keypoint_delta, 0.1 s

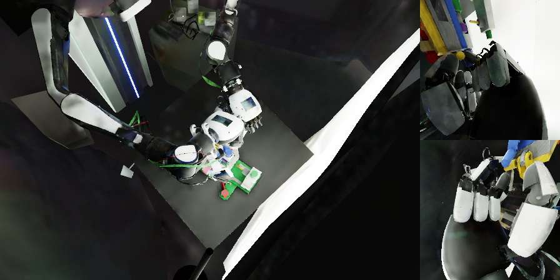R 27 1013 275, -27 94 19, -64 -3 -77, 28, tips 37 101 69, 39 47 74, 22 74 5, 36 74 -9, 47 74 -25. L 49 1063 316, -54 36 -76, 82 1 -58, 11, tips 43 -90 73, 42 -49 75, 28 -73 16, 41 -70 3, 56 -67 -11. Camera 1244, 0 96 27, 100 0 0

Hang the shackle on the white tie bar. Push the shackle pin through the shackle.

R500500501503501505495500495t500499500i500501500 L499500499494500505509500494t500499500
